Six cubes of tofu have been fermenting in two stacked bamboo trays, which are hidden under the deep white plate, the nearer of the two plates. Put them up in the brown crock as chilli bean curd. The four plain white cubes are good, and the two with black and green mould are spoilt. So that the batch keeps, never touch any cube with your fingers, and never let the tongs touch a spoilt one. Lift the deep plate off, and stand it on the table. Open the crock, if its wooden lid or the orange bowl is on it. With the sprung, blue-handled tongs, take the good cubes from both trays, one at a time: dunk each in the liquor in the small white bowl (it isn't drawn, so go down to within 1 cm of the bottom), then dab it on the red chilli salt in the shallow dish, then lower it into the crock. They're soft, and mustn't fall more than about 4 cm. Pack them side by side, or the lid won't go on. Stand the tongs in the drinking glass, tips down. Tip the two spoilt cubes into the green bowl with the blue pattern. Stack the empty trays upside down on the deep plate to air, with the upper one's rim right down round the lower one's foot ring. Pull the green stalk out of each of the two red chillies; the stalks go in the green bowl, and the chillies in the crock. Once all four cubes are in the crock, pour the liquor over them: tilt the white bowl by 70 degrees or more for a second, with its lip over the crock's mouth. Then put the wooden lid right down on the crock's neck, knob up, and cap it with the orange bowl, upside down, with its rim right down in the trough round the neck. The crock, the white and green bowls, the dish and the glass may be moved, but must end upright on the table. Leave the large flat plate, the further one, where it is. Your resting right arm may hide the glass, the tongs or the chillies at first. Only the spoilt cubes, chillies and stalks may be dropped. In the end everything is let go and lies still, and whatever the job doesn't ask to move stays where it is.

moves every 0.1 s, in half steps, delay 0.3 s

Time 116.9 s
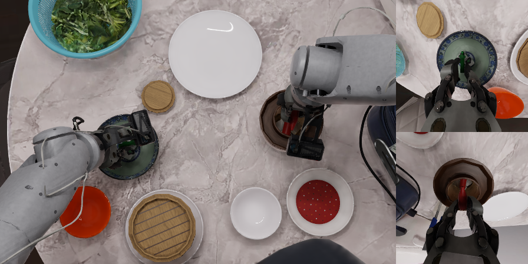C578 R554761311499600497402499518019e602640288 L460772298531590529531519407009e429663220

R500500500500500500516 L500500500500500500532
R500500500500500500516 L500500500500500500532
R500500500500500500513 L500500500500500500526
L500500500500500500507
hold
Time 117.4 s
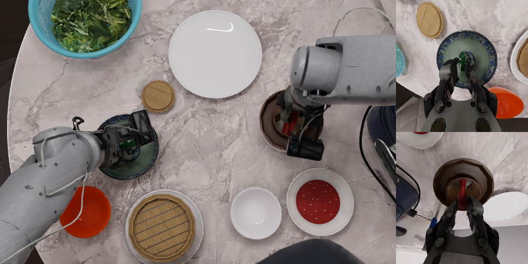C578 R554761311499600497402499518026e602640288 L460772298531590529531519407024e429663220

hold
hold
hold
hold
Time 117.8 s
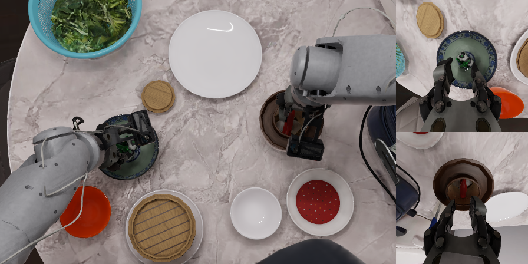C578 R554761311499600497402499518034e602640288 L460772298531590529531519407040e429663220

R497480497498500499491 L503478503499496498540
R495460494498500499491 L504458507499494498540
R467470455493494496493 L525460551506464485540
R441492416485488494500e430474505 L544478586510432474526
R425508393481482492500e400482508 L559508590508422467514
R433514395484480489500 L564524589508424467505e536588513
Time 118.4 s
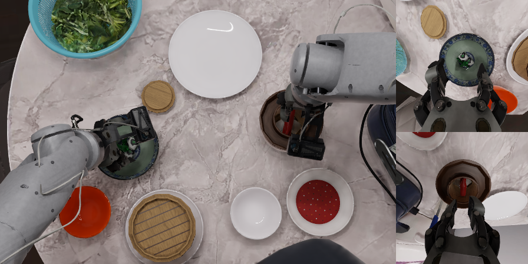C578 R553757310500600496402501518026e601638288 L461767300531590532539519410077e429663220

R433520393484482489500 L556538579506432471500e548594514
R429524392482482491500 L555544570505438470500
R429532394482482491500e378518491 L538538549504458480500
R431536394482482491500e370520481 L527528529503476488500
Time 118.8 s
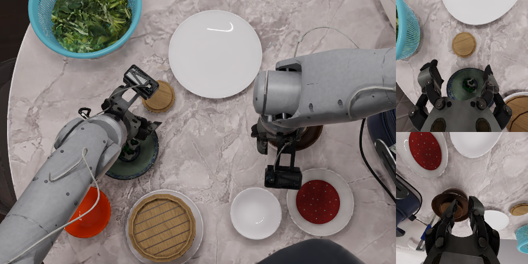C578 R539758290506599485401507508025e585636289 L470768319525580554583511445096e433673222

R440536405486482490500 L509514513502490494500
R445534411486486492500 L505504504
R458524436489490495500
R473516457493492496500e438506471
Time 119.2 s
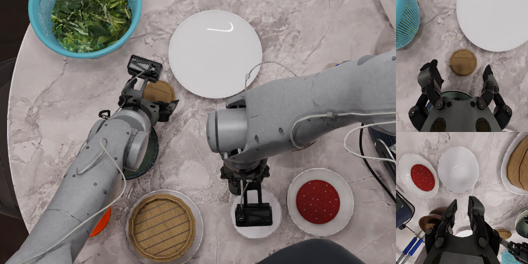C578 R526764270514595474401514497025e564640287 L476775328519576562595501469096e443684224

R487508480e457492475
hold
hold
hold
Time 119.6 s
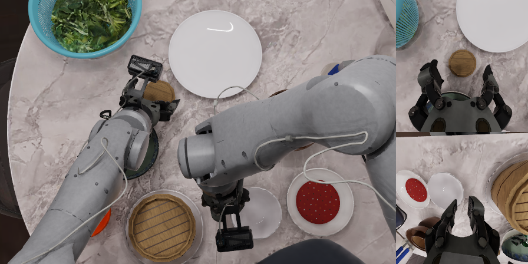C578 R518768258519593468402517490025e552645284 L476775328519576562595501470096e443685224

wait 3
R506516495 L501514502
R509532490 L503526505
R513542485 L503546505
R511540482e478520491 L502556507
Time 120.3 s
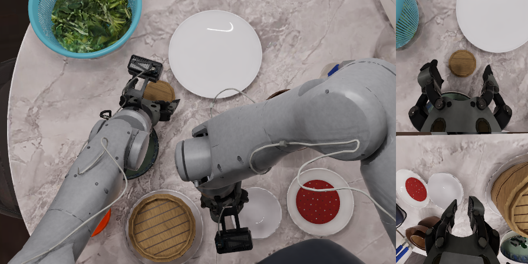C578 R518769258520593469402517489025e549645283 L476775329520576562595500470096e444686224

R507524490500500500475e477506487 L501546504
R506510495501500498475 L502532501
R502502499500500500486 L500514500499498504470
L499508498499498504470
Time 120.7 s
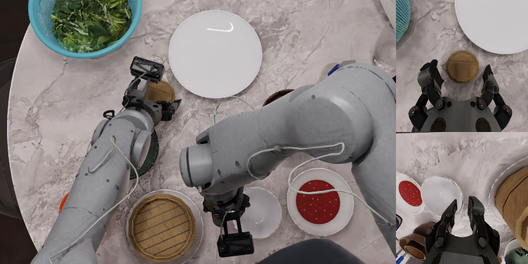C578 R520776256519593469402517489020e547648282 L477783330520575562595500469096e451690225

L501502498499500502479
L501502498500502500481
L501502498500502500481
L498502499499500502481
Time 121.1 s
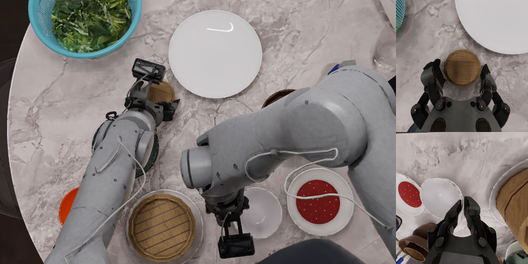C578 R520776256519593469402517490006e546648281 L477785330518576562596501471086e455693226

hold
hold
hold
hold
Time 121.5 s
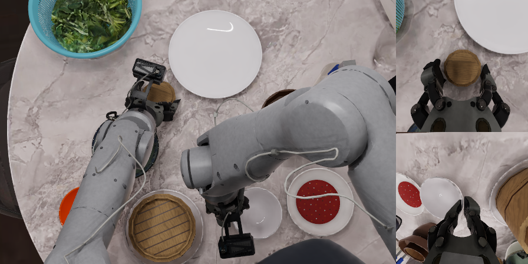C578 R520776256519593469402517489006e546648281 L477785330519576562596501470086e455693226

R500482500
R500464500
R498440527
R499428552
R499428581e523442492
R500434592e520450489
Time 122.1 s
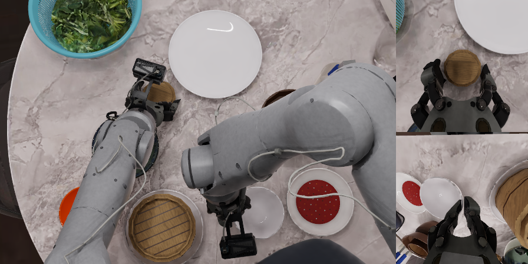C578 R521772256520593468402517489006e547645281 L477785330519576562596501470086e455693226

R503436603
R504436599
R502440599
R502442599e502482492
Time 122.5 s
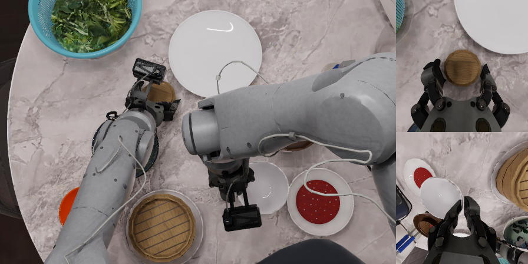C578 R522759270520593468402517488006e552635280 L477785330519576562596501470086e455693226

R501468602e496504499
R505490606503502503496
R505496574497506516496
R505490547494510529496
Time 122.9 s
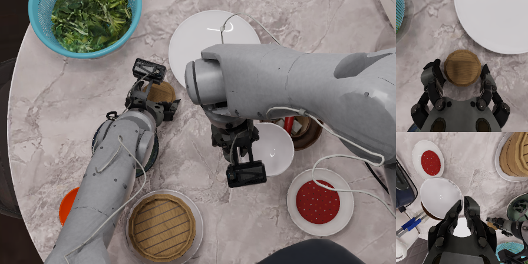C578 R523747289519593468402517489006e556631280 L477785330519576562596501470086e455693226

R509478528491514539496
R512472522492516543496
R515468519491516545496
R518468518491516545496
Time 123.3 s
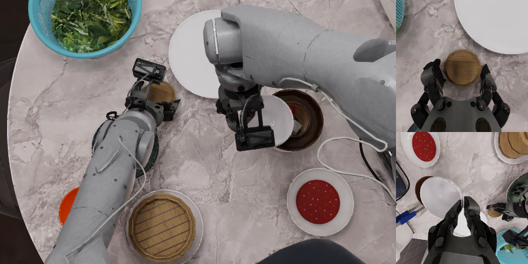C578 R523746302505594465400502491006e562633284 L477785330519576562596501470086e455693226

R524472519491516545496
R526472518493516546496
R531474515493516544496
R532476513495516544496
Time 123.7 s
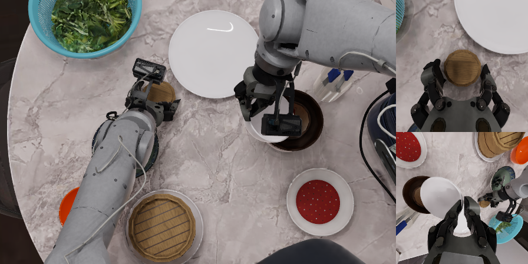C578 R526740305473588461404471501006e582632287 L477785330519576562596501470086e455693226

R535478514495514544496e612544487
R538480513495514546496e607552483
R536482513496516549496
R541486510497516545496
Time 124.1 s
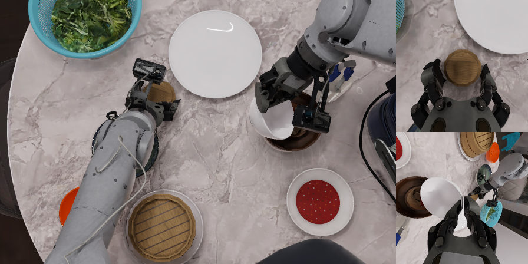C578 R532736308444573461419443510006e602636287 L477785330518576562596501470086e455693226

R546490507500516544496
R546492507500516544496
R544494505500514542496
R540498505501514538496
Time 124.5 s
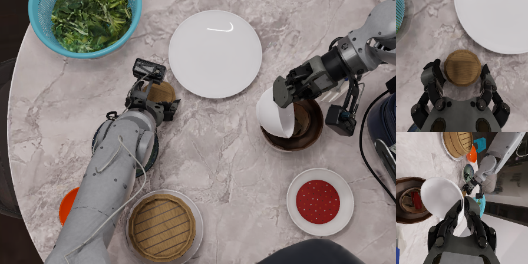C578 R539732310420550466443420517006e620646283 L477785330518576562596501470086e455693226

R528500504498510527496
R520502502497506516496
R507500504500504506496
R501500504
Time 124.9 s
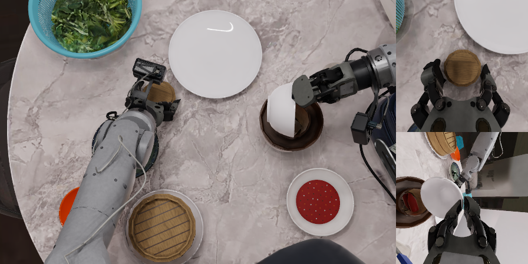C578 R546731310407526474468407519006e629656279 L477785330518576562596501470086e455693226

R498498501
R499496502
R499496504
R499498504
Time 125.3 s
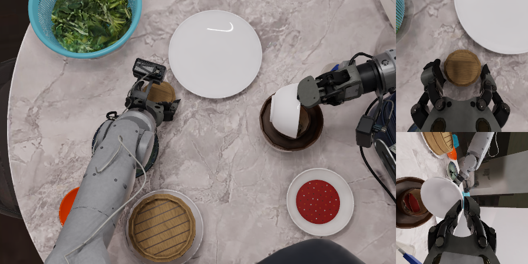C578 R548731310405522476473406520006e630658278 L477785330518576562596501470086e455693226

hold
hold
hold
hold
hold
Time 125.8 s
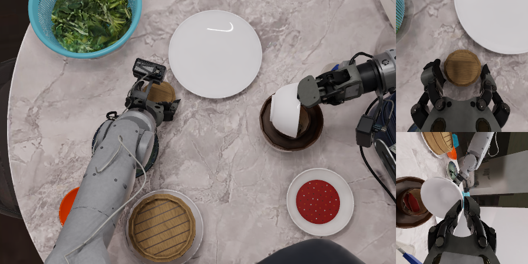C578 R548731310405522476473406520006e630658278 L477785330518576562596501470086e454692226

hold
R488500499499496489496 L500480500
R475500499498492477496 L500460500
R454500499500486458496 L500432500498498487490
R442504498500482444496 L502418499495496476490
R438504492503480440496 L504426495488490457490
R441510489503478438496e406434531 L509440492481486442490
R446518484503478438496e394444529 L503450488479484438490
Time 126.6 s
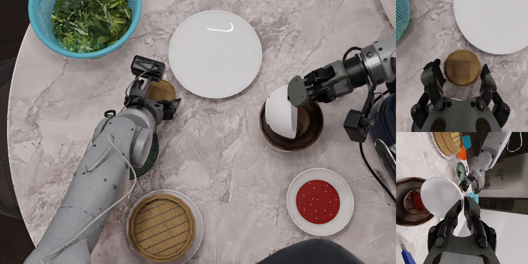C578 R543733310414542470451415521006e625651281 L478778329522577560596495471086e448688225

R446520486507480440496 L503452488477484437490
R453524474505490441496 L503454488477482435490e499532483
R458524465500498444496 L505452491479482436490e507536483
R462530445496518451496 L503454488477482435490
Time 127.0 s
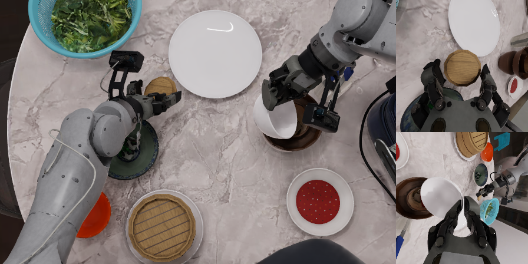C578 R532736308444574461418445513005e606639286 L480766326547571552588455483086e441687222

R461540434494536457496 L505454489477482435490
R469550420491544460496e453506503 L509452490477482435490
R470558423491544458496e437510502 L508454488477482435490
R473570421491542460496 L506454487479484436490
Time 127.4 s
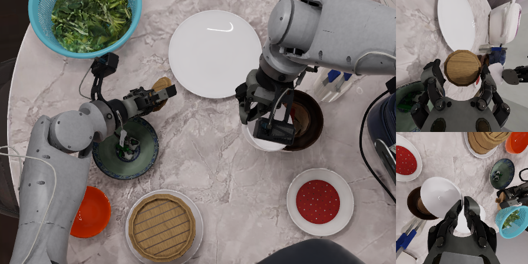C578 R524741301472589463405479522005e586633288 L482757323570553548559419503086e442692220

R472580425493540460496 L506456487479484436490
R487600446494526471496 L508456488477484435490
R496616470497510482496 L508454486477484435490
R507600490498504491496 L504454485477484437490
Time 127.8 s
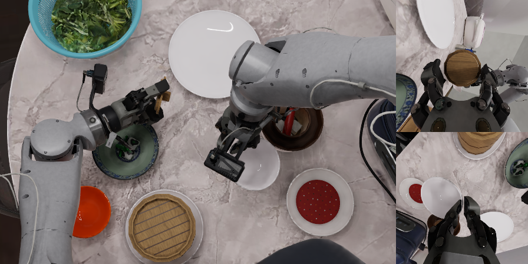C578 R516753286485592465417507555005e574636288 L484748319583525550516404522086e445697217

R506576493 L503454484477484437490
R504542501 L504458485480484440490e509556440
R506522500 L504462485483486445490e519556441
R504508501 L498470491487488459490
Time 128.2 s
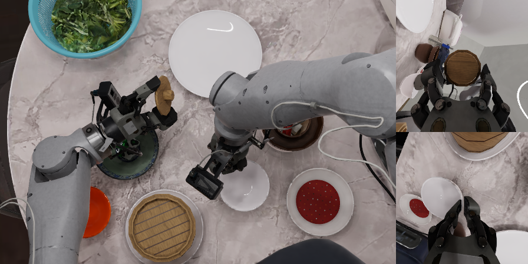C578 R514772281491593464423516561005e562647289 L487739317582496557469413538086e445705210

R504504501 L497478495493492473490
R506504502 L495490496497496489490
R506504502 L496498499
R506504502 L493498502
